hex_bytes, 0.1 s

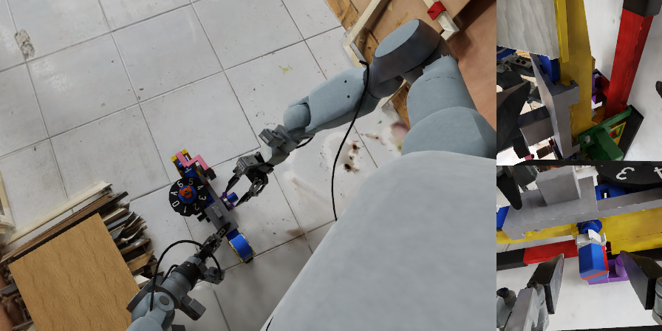R -44 1110 280, -62 57 -55, -56 17 81, 52. L -68 1125 187, 51 45 73, -38 88 -28, 101. Camera 1181, 0 95 32, 100 0 0

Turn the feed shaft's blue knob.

7D28467E872C7CE6EB7B5800800800800800800009
